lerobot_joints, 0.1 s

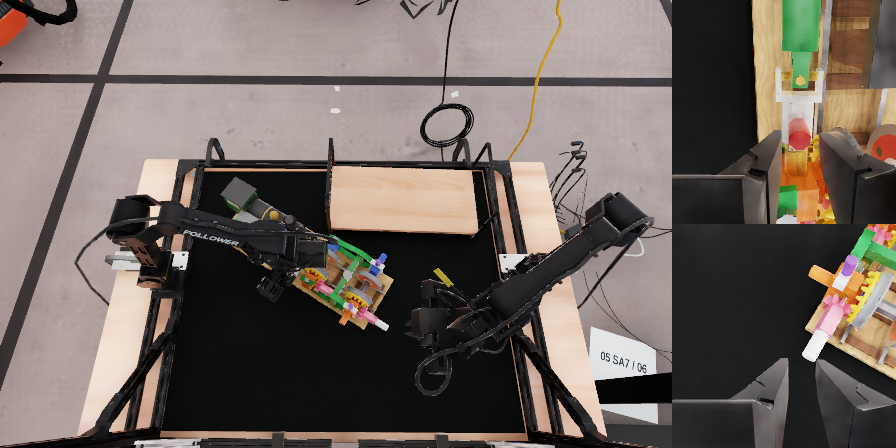R joints 36 80 56 -34 24 28, -144 -140 167, 4 64 -77, 100 -1 5, 14. L joints -2 103 71 -55 -8 -149, 15 123 84, 14 -7 -99, 83 -53 16, 18. Camera -297 6 1043, 41 1 -91, 1 -100 -1
{"right_j1.pos": 35.6, "right_j2.pos": 79.9, "right_j3.pos": 56.1, "right_j4.pos": -33.6, "right_j5.pos": 23.8, "right_j6.pos": 27.9, "right_grip.pos": 18, "left_j1.pos": -1.5, "left_j2.pos": 103.2, "left_j3.pos": 71.3, "left_j4.pos": -54.9, "left_j5.pos": -8.4, "left_j6.pos": -148.8, "left_grip.pos": 23}

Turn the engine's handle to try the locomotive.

{"right_j1.pos": 35.6, "right_j2.pos": 79.9, "right_j3.pos": 56.1, "right_j4.pos": -33.6, "right_j5.pos": 23.8, "right_j6.pos": 27.9, "right_grip.pos": 17, "left_j1.pos": -1.6, "left_j2.pos": 102.6, "left_j3.pos": 72.0, "left_j4.pos": -56.1, "left_j5.pos": -8.4, "left_j6.pos": -148.8, "left_grip.pos": 22}
